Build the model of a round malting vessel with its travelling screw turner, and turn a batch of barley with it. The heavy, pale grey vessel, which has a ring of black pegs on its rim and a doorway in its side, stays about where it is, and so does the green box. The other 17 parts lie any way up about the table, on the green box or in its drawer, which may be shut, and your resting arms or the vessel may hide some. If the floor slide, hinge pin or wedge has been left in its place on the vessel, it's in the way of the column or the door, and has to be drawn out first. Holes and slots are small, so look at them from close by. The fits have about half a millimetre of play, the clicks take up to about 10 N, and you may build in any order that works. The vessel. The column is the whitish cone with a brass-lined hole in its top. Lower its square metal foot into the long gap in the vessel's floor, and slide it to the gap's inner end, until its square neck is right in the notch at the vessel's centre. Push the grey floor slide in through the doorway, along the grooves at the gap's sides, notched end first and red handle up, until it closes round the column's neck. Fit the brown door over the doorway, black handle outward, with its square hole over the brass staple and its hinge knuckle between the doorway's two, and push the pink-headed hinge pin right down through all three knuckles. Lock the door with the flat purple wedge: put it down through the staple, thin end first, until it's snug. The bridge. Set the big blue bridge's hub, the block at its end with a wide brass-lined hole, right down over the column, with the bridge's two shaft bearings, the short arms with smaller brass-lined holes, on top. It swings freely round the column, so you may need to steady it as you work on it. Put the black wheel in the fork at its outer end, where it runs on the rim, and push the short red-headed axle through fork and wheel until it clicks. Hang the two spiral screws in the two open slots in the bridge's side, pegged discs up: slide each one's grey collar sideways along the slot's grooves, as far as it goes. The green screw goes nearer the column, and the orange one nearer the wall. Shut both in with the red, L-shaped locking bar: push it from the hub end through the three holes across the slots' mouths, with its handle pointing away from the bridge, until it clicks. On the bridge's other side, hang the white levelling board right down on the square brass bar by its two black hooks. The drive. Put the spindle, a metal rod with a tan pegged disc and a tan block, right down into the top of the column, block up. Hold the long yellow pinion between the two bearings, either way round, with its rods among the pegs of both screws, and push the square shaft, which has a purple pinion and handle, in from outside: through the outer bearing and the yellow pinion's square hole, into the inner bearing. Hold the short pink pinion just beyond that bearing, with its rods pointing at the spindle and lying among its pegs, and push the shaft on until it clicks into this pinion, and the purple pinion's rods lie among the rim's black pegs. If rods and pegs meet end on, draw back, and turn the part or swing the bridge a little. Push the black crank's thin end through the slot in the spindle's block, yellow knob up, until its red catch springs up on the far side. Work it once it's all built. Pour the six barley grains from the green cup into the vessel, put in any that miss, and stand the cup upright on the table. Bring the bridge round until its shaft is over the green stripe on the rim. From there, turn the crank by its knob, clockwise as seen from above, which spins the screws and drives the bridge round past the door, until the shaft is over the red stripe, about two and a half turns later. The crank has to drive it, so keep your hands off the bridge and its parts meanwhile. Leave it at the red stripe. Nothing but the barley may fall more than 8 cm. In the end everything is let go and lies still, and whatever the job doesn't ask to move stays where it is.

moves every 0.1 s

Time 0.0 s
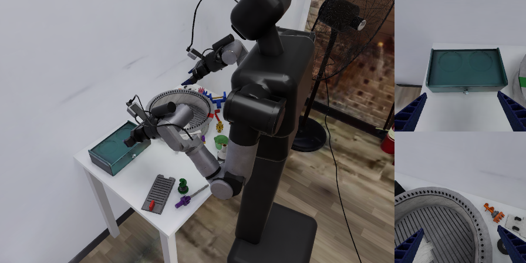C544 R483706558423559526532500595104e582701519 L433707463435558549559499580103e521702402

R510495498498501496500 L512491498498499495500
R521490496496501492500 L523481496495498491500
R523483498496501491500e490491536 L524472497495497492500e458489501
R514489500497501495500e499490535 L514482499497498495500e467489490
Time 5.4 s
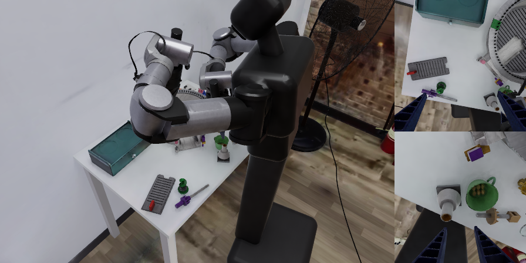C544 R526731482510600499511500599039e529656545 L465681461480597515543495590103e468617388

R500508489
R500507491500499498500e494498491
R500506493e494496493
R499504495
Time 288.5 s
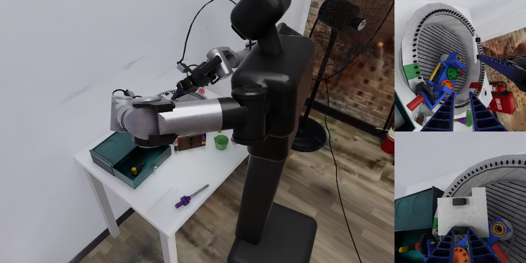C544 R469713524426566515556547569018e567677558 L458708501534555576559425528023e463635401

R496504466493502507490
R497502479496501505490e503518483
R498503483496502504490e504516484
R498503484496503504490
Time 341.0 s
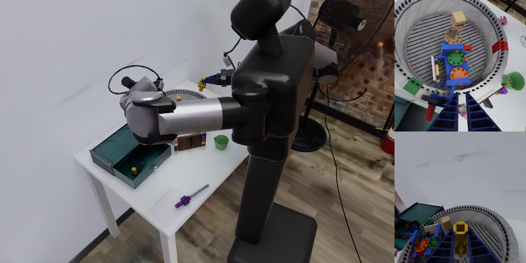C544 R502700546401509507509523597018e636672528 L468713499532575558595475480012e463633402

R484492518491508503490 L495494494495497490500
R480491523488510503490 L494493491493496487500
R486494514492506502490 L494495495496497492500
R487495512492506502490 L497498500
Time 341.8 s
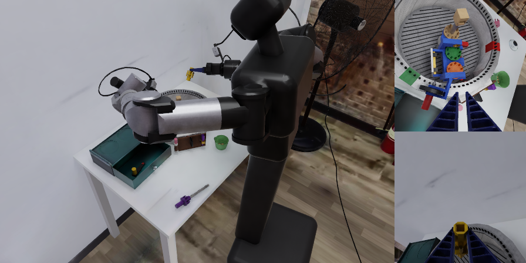C544 R489695562405509530530557577018e623677542 L466711496540574554591462486012e463634404

R482502509483506500490e479510509
R483504505482506499490e479509509
R483502503483506500490
R483506496483503499490
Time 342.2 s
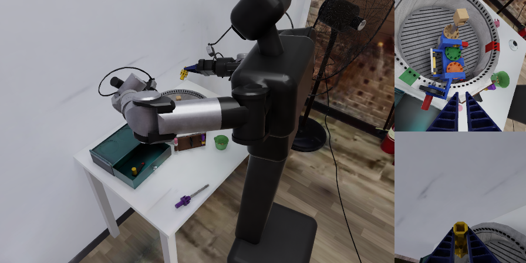C544 R482697564408518534536575556018e614680547 L466711496540574554591462486012e463634404

R484508494482503497490
R484509490482502496490
R484508485483500496490
R486509481483499495490
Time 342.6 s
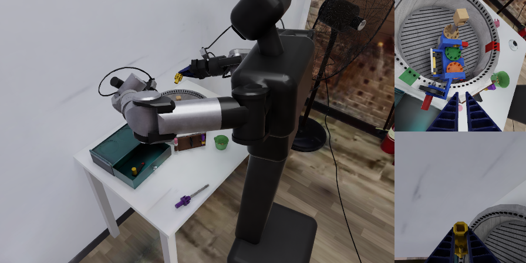C544 R476701560410532530541585533018e605680552 L466711496540574554591462486012e463634404

R488509478483499495490
R489509474484498494490
R490509471484497493490
R493507468484496492490
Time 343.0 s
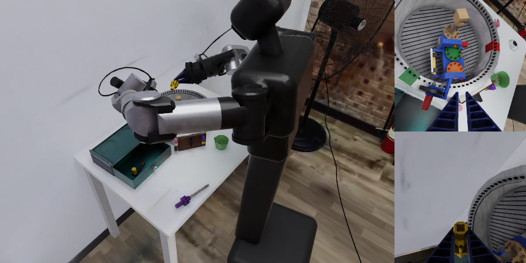C544 R471705548413546517548587512018e597680556 L466711496540574554591462486012e463634404

R496507466485495491490
R497503479492496495490e488502500
R500503478493496495490e490503499
R502505469488495492490
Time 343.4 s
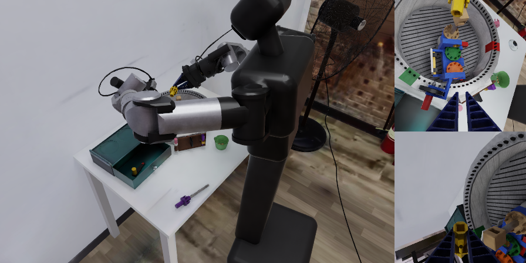C544 R470707539417555506555583503018e592680557 L466711496540574554591462486012e463634404

R500502475491495495490
R504502477493495494490
R508504468491493491490
R506500473494494493490
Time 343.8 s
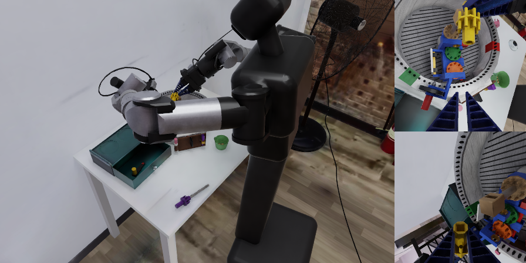C544 R472708526423563490564577496018e586678559 L466711496540574554591462486012e463634404

R505512480495496495490
R505521480495496495490e498510491
R506524481495496495490
R504515489497497497490
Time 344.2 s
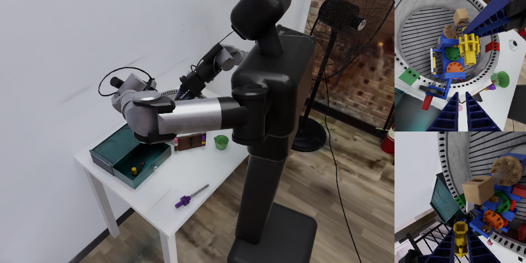C544 R473714519428567482568573495018e584680557 L466711496540574554591462486012e463634404

R503514496
R502515498
R502516498
R501512498
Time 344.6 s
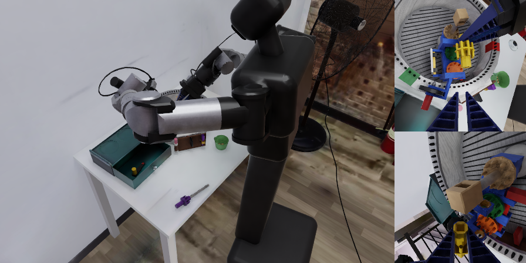C544 R473719519428567481569572495018e585682556 L466711496540574554591462486012e463634404

R502510498
R502509498
R502508498
R501507498
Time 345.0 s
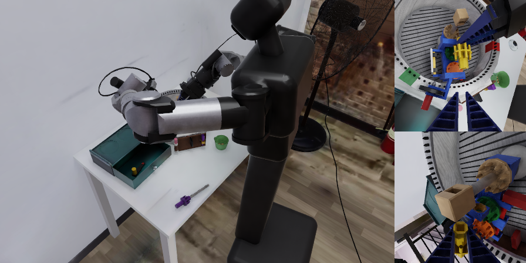C544 R473722519428567481569572495018e586682555 L466711496540574554591462486012e463634404

R501507498
R502507498
R502505498
R502503498
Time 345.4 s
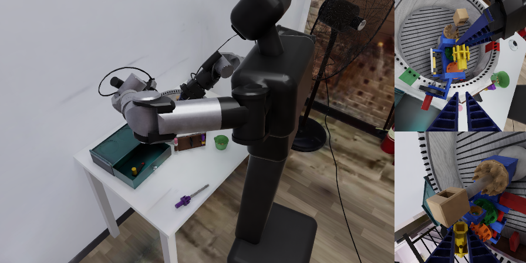C544 R473724519428567481569572495018e586683555 L466711496540574554591462486012e463634404

R501502498
R501502498
R501501498
R501501498
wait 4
R501501499
R501502498500499501490
R500502498
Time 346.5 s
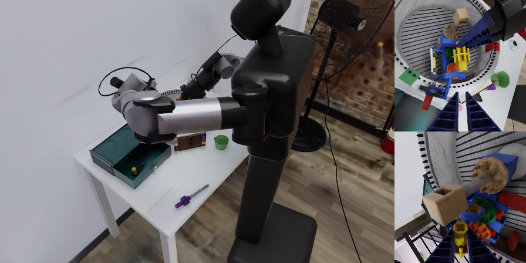C544 R473725518428567480569573496018e587683555 L466711496540574554591462486012e463634404

hold
hold
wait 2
R500501500499500500490
R500501500497500500490
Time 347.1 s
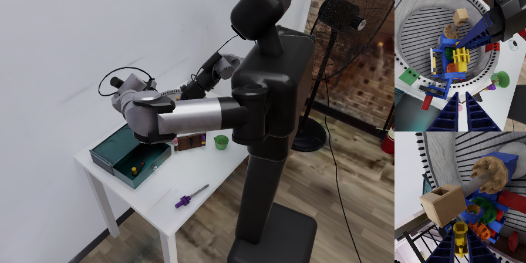C544 R473725518428566480568573495018e587683554 L466711496540574554591462486012e463634404

R500504500494500500490
R500505502493501500490
R500504506497501500490
R500501506
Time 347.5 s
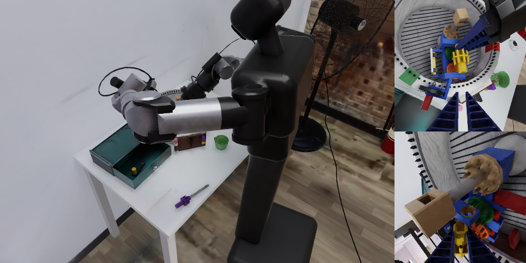C544 R474727517428565475568572490018e588683555 L466711496540574554591462486012e463634404

R499501504505500500490
R498503503510501499490
R498504499506500500490
R499504499
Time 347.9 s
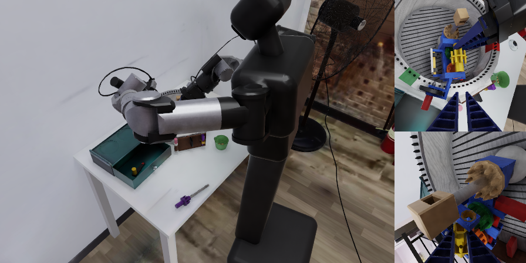C544 R473728518428567481568573496018e587684554 L466711496540574554591462486012e463634404

R500505500
R500505500
R500504500
R500503500
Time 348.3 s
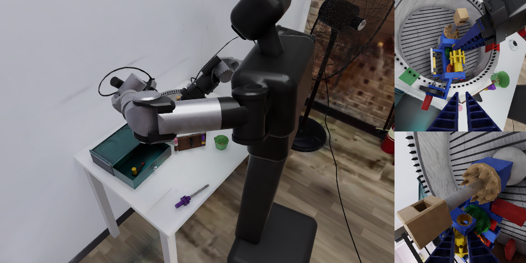C544 R473730518428567481568573496018e587684553 L466711496540574554591462486012e463634404

R500503499
R501503500
R502503500
R501502500
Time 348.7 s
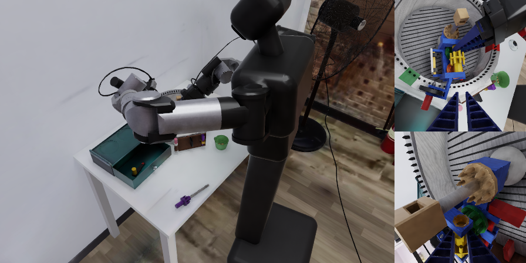C544 R473731518428567480568573496018e588685553 L466711496540574554591462486012e463634404

hold
hold
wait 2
L503506486498504502500
L505513472496508505500
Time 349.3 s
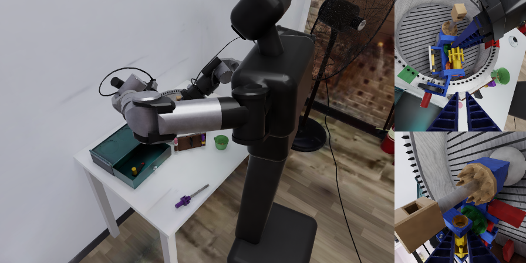C544 R473731518428567480568573496018e588685553 L467712493540576551592464483012e463633403

L505516465495509506500
L504509479497505503500
L504509479497505503505
L505513471496508505505
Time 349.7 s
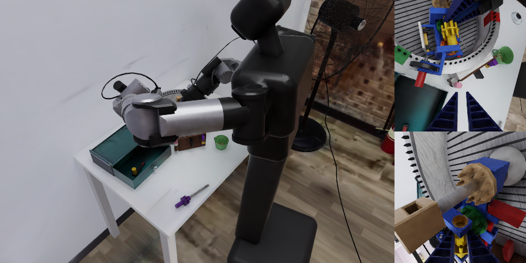C544 R473731518428567480568573496018e588685553 L468717482539581543592469475015e463632399

L506515465495509506500
L504509479497505503500e502503488
L504508479498505503500e503505488
L505511473497508505500
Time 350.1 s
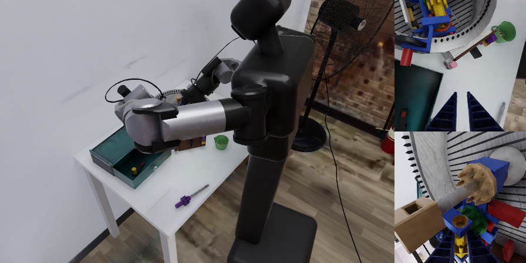C544 R473731518428567480568573496018e588685553 L470722471538586536591474467017e464632394

L506514466495509505500
L505509480497505503500
L504509479497505503506
L505512471496508505506
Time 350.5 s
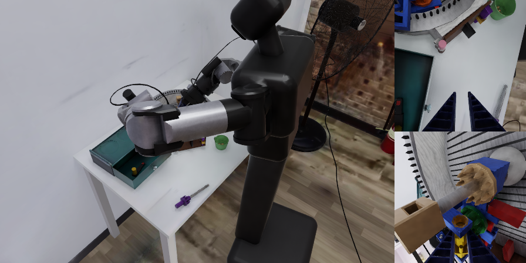C544 R473731518428567480568573496018e588685553 L471726461535590527589478459021e466631390

L506515465495509506500
L505509480497506503500e504505489
L505508480497506503500e504506489
L504511473497507505500
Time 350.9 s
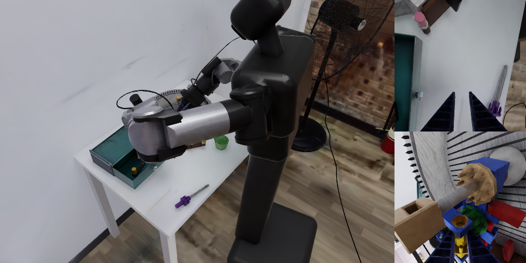C544 R473731518428567480568573496018e588685553 L473731450531593519585482451022e467632385

L507514466496508505500
L505509480497505502500
L505508480497505502506
L504512472496508505506
